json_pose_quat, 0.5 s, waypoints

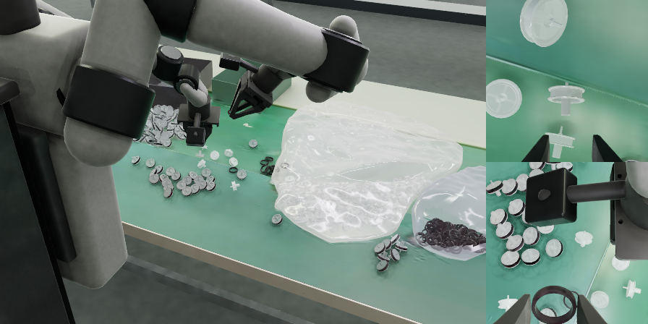R 434 -90 187, -20 61 -76, 92 39 8, 24. L 488 39 49, 15 14 -98, -39 92 7, 22. Camera -441 -506 692, 76 34 -55, 41 -91 0
{"right": {"position": [0.434, -0.090, 0.187], "rotation": [0.265, -0.505, -0.792, -0.218], "gripper": 0.024}, "left": {"position": [0.488, 0.039, 0.049], "rotation": [0.088, -0.197, 0.975, 0.053], "gripper": 0.022}}

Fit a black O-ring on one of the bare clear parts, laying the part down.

{"right": {"position": [0.431, -0.091, 0.200], "rotation": [0.316, -0.538, -0.741, -0.247], "gripper": 0.014}, "left": {"position": [0.493, 0.037, 0.043], "rotation": [0.097, -0.179, 0.977, 0.058], "gripper": 0.023}}
